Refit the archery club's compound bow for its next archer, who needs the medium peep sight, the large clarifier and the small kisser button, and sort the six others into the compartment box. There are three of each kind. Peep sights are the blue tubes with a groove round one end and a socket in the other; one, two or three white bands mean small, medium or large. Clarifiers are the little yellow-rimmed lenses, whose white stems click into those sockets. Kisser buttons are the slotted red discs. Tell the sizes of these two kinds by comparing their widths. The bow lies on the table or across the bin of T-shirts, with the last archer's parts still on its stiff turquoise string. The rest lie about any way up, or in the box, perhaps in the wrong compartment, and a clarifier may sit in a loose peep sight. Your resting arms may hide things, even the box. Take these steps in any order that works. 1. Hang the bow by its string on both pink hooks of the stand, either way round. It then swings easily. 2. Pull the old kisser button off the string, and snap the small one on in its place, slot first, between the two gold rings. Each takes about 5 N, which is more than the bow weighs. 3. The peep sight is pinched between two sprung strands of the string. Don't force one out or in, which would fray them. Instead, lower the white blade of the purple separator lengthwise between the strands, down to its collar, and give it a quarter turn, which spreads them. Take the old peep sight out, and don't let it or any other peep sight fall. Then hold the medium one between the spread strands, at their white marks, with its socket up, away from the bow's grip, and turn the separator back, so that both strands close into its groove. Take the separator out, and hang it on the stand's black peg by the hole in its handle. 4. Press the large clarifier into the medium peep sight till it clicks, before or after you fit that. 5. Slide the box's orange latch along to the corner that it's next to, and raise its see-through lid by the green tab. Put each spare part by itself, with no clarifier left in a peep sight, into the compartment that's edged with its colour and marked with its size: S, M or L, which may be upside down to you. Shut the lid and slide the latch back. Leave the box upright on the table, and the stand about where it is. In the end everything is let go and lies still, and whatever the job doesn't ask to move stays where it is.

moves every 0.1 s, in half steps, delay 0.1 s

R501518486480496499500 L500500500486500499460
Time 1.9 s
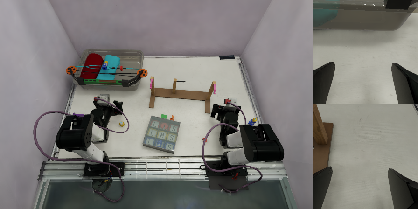C559 R589720373520520596598490482082 L436718384514514598599488488082

R501534472462490500500 L500498500472500499460
R505510473459488500500 L500458503471504504460
R505478485466486501500 L498414513478506512477
R505448509467484503500 L496406522474520534482
R508434523467482506500 L495418527467530552491
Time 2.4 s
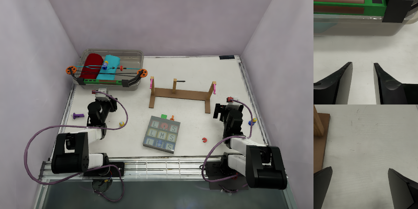C559 R592716371517531593598488486082 L435704386515519597599491487023

R513410526461480508500 L492446556458550576500
R515392522461478511500 L488466576456564592500
R513372499463478515500 L487490593456580594500
R509366478465478518500 L487504593459588592500
R499368449467480520500 L492510580465598581500
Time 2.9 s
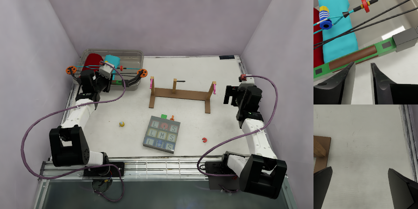C559 R599688378509543590599491494082 L431692406527547584583532455022

R490368433471482521500 L495510572471602572500
R482382430477484519500 L503516557478608558500
R480396431482486516500 L508522544481610547500
R487420450491490511500 L515530525487610533500
R493432469498494504500 L518532514491606522500
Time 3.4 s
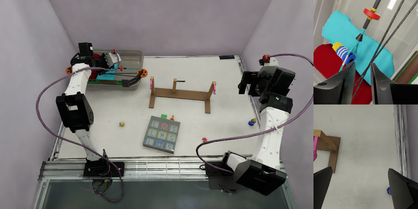C559 R602661369503549587600498498082 L427693426544569557529549418022

R492460483501494501500 L515528508497582511500
R490476493501494501500 L511516515503558503500
R492486497501494501500 L513508496500534497500
R493484498 L513492488500520494500
R494482500 L515486481499512493500
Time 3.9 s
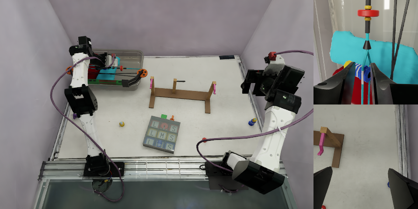C559 R601658367501550586600500498082 L426699432554574541496550414022

R496482501504496499500 L513484485500508492500
R497482503504496499500 L512482489500506492500
R499486501 L512482489500504492500
R499492501 L509482489500504492500
L506484495
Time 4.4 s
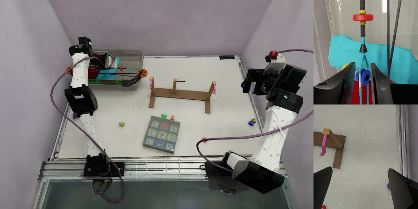C559 R601656367500549587600500500082 L428699430557573538495550413022

L502486496
L500486500
L500492500
L500492500
L500496500
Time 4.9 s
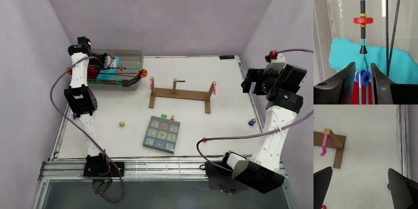C559 R601656367500549587600500500082 L428697430559571538495550414022

L499496501
L499496501
L499496501
L499496501
L499496501
hold
L499496501
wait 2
L515508516504498502500
L528520531508498503500
L542540537507498502500
L551562535
L551570529496498501500
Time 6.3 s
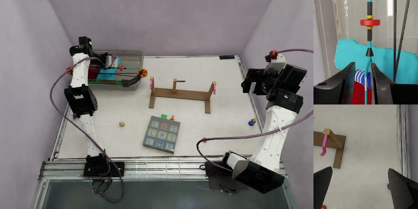C559 R601656367500549587600500500082 L431699433559570541495554416022

L543568523494496503500
L532560517493496501500
L525570510487496501500
L517564504487496501500
L511562500487496501500
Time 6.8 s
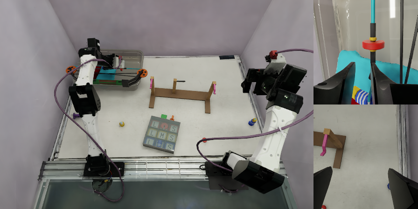C559 R601656367500549587600500500082 L437702436559569542494556417022

L510562499486496502500
L509560498486496502500
L509556498486498502500
L509556498487498501500
L509554498487498501500
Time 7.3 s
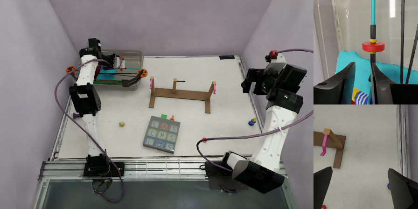C559 R601656367500549587600500500082 L438703436558570542494555417022

L506548497489498500500
L502542496490498501500
L500540492487498501500
L500534489487500501500
L499522484489500500500
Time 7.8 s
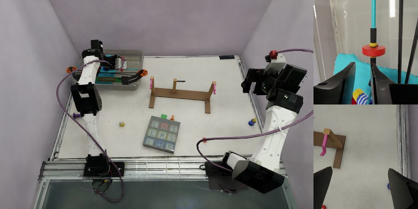C559 R601656367500549587600500500082 L438708438558570542494554416022

L499506484492500500500
L498502483492500500500
L498502483492500500500
L498502483492500500500
L498502486494500500500
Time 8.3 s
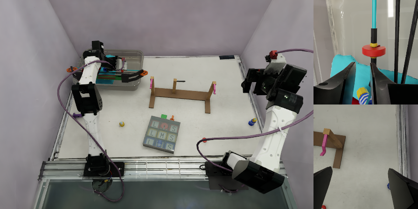C559 R601656367500549587600500500082 L439709438558571541494553416021

L498502489
L498502491
L498502491
L498502491
L498502491
L498502491
L499502493
L500502494
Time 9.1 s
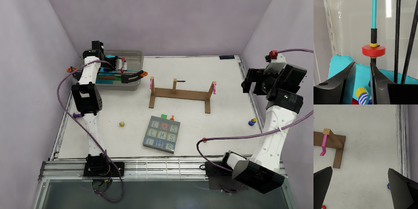C559 R601656367500549587600500500082 L439709437558571540494552415021

hold
hold
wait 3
L500496497496498498500
L502488493494498500500
L502478493494498500500
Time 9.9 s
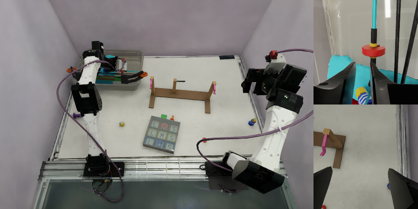C559 R601656367500549587600500500082 L439709436558572539494551414020

L500470497
L490460507
L482450522513500502500
L474434543530502503500
L468426548540504502500
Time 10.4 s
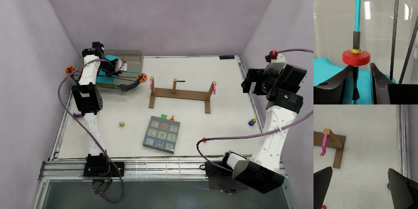C559 R601656367500549587600500500082 L439711427558577526495535406021

L462432551542502502500
L458436546542502502500
L467434547541502503500
L471432551539500505500
L476434557539500505500
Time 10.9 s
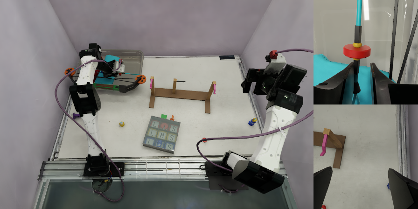C559 R601656367500549587600500500082 L435711425559576527496536407021

L479434557539502505500
L480434559539502505500
L479434557539502505500
L483434556539502505500
L486436553537502504500
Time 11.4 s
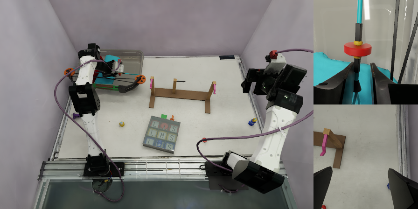C559 R601656367500549587600500500082 L434711426559576528496537407021

L494440549534502504500
L504448543530502503500
L508458544527504503500
L508466541525504501500
L506470536523502501500
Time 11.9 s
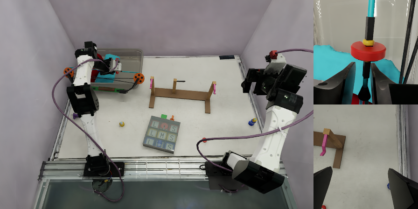C559 R601656367500549587600500500082 L431706429557575534496543410022

L506478530517502501500
L506484521513502499500
L507488510507502499500
L507492505
L507494502
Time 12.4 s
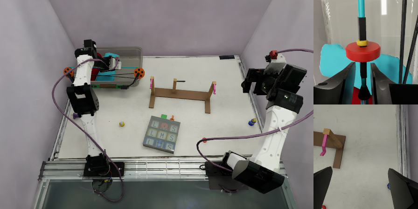C559 R601656367500549587600500500082 L431704433557573539496550413022

L507496499
L506496497
L506496497
L506496497
L506498497
L506498497
L504498496
L502498496
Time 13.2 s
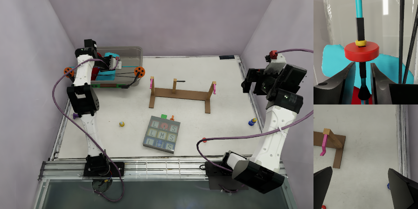C559 R601656367500549587600500500082 L432704433557572539495551414022

hold
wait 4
L509492492
L516488485
L519482482
L521482478497500500500
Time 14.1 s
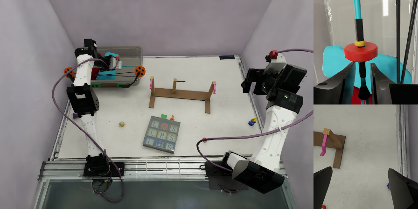C559 R601656367500549587600500500082 L433701432558572539495551414022

L518490481
L509510481492498500500
L502528487490498501500
L500536489490496501500
L500536492490496501500
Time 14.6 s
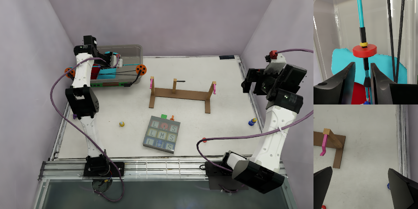C559 R601656367500549587600500500082 L436694430559570541494554416022

L499536493490496501500
L497536497490496501500
L497538497490496501500
L497536497490496501500
L496534498490498501500
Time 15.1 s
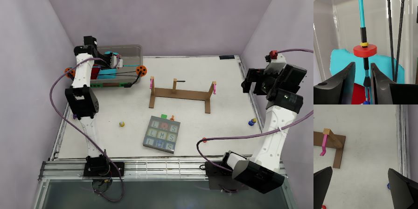C559 R601656367500549587600500500082 L437696429559570539494552415022

L493522501494498503500
L493518504
L493518504
L493516504
L493516504
L494516503
L494512503
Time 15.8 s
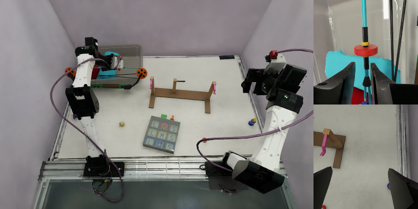C559 R601656367500549587600500500082 L437698428559571538495550414022

L493504501
L494498503
L494496503
L494496503
L494496503
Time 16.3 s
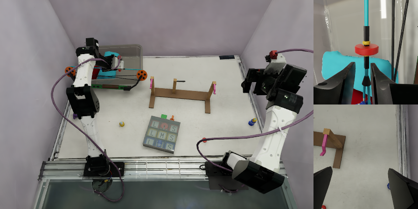C559 R601656367500549587600500500082 L437699428559572537495549413022

L496496501
L499496501
L499496501
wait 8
L501504507
L502510514503498500500
L505516514
L508522514
L508524512
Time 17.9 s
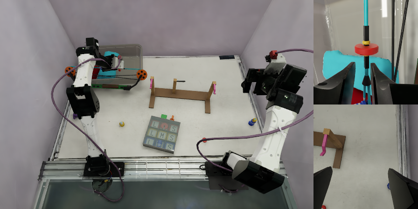C559 R601656367500549587600500500082 L436698430557572539494551414022

L507524507
L507524499
L507524499494500497500
L507524499494500497500
L509524498493500498500
L509524498493500498500
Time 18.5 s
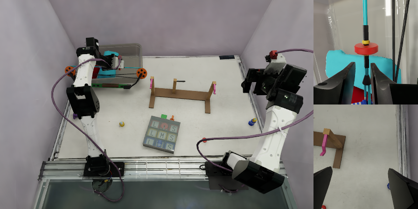C559 R601656367500549587600500500082 L436699431557571541495553415022

L507522496493500498500
L506520495493500498500
L506514495
L503508494
L503506492
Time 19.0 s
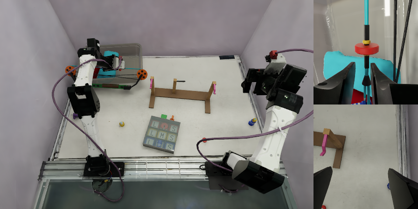C559 R601656367500549587600500500082 L437701431557572540495552415022

L503506492
L503506492
L503504492
L503506492
L503504492
L502504493
L503504494
L502504493
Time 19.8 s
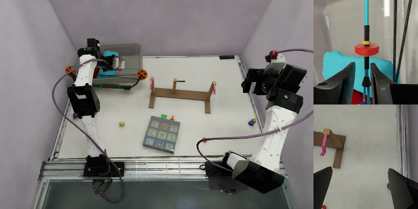C559 R601656367500549587600500500082 L437701431557572539495551414022

L502500496
L500498497
L501496499
L500496500
L500494503
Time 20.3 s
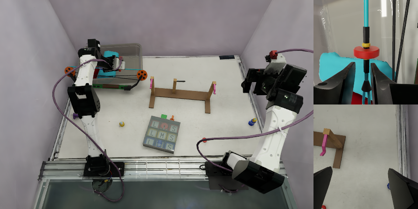C559 R601656367500549587600500500082 L437702430557573538495549413022

L500494503
L500494503
L500494503
L500494503
L500494503501502499495
L500494503501502499495
L500494503503502500495
L500492506504500499495
L500492506506502500495
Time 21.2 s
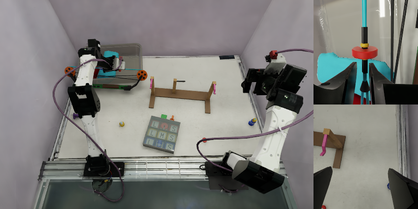C559 R601656367500549587600500500082 L437703430558573537495548412017

L500492506506502500495
L500492506506502500495
L500492506506500500495
L500492506504500499495
L500492506506500500495
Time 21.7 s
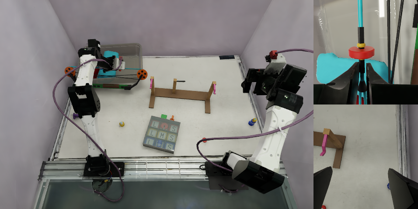C559 R601656367500549587600500500082 L437703430558573537495548412008

L500492506506500500495
L500492506506500500495
L500492506506500500495
L500492503506500500508
L499492501
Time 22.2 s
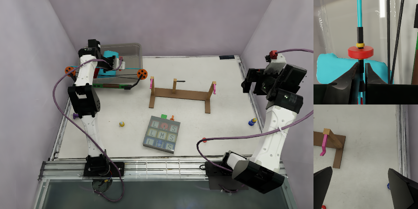C559 R601656367500549587600500500082 L437703430558572537495549413008

L494492497
L490492495
L491492490
L494492484503502500500
L493488471
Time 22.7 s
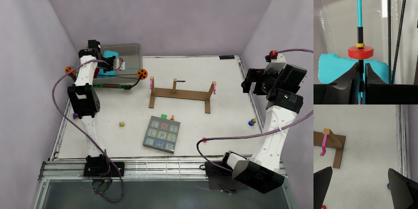C559 R601656367500549587600500500082 L437703431558572539495551414007

L492484459
L490480444
L489478437
L486478431
L486478431
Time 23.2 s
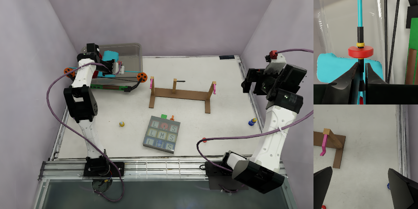C559 R601656367500549587600500500082 L437703422558572539494551414008

L486482434
L486486434
L487496436
L489506437
L490514444494498497500
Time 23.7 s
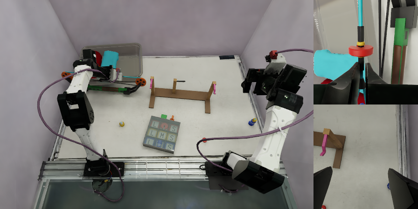C559 R601656367500549587600500500082 L435702412558571540493553415008

L493514454
L493514460496498498500
L493520457490496498500
L492518464489494497500
L491514470486494497500
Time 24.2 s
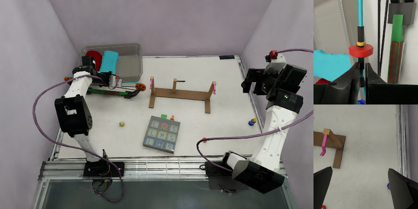C559 R601656367500549587600500500082 L435705406558571541491555417008

L490510477486494497500
L491506478487494498500
L491506478487494498500
L491506478486494497500
L492506480487494498500
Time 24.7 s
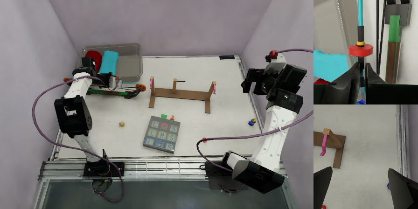C559 R601656367500549587600500500082 L435705406558571541492555417008

L495506480489496497500
L498506483490496498500
L500504489493498498500
L500504494
L500504497
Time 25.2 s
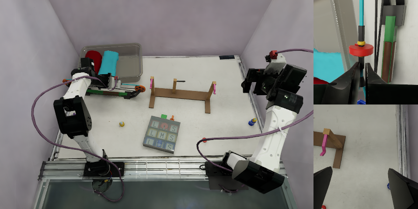C559 R601656367500549587600500500082 L434705404558572539494552415008

L500504497
L500504497
L500504497
L501504499
hold
L500502500497500500514
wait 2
L501498507503500500491
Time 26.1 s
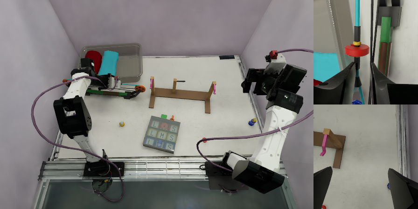C559 R601656367500549587600500500082 L434706402558572537495549413021

L500500508504500502490
L500500508504502502492
L500504503
L500504503
L500504503
L503508506
L507512507
L507512507
L504512507
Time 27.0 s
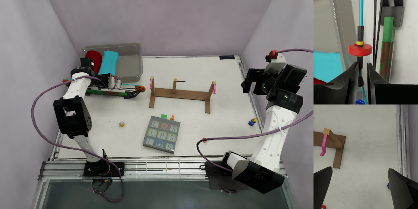C559 R601656367500549587600500500082 L434705403558571539495551414012

L503514506
L504514504
L504514504
L503514503
L503514503
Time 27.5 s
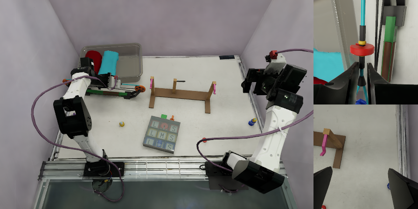C559 R601656367500549587600500500082 L434705404558571539495552414012

L503514500
L503510497
L502506496
L499506496
L499506496
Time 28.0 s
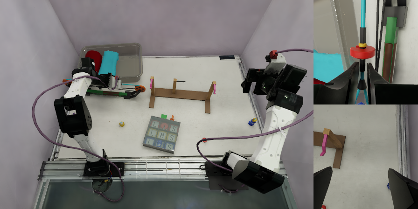C559 R601656367500549587600500500082 L434706405558571539494551414012

L499504496
L499502496
hold
hold
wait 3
L500498500499500499488
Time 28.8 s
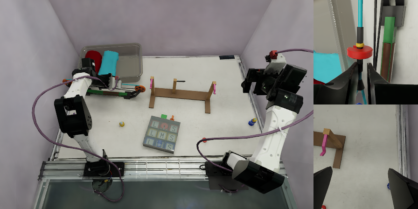C559 R601656367500549587600500500082 L434707404558572539494551414012

L500498500499500499488
L500500497497500500493
L500500497497500500492
L500500497497500500492
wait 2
L503480486495500488492
L507460472492502477492
L509438465491502470492
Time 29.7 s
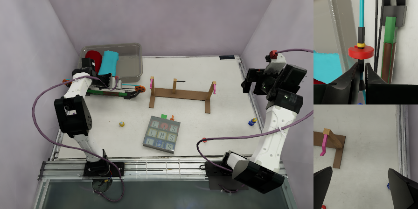C559 R601656367500549587600500500082 L434707403558572537494549413008

L510418464494502464492
L515404445500504467492
L523398427505508473492
L532392408511510482492
L539386394513512485492
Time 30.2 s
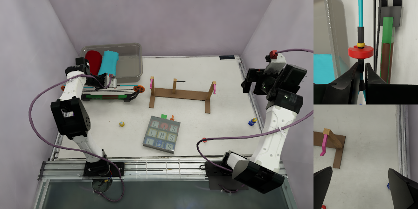C559 R601656367500549587600500500082 L434699393566569531500541409008

L553392398517510489493
L563400409520510492493
L592420435523504492493
L615434457523498492493
L636452476521494494493
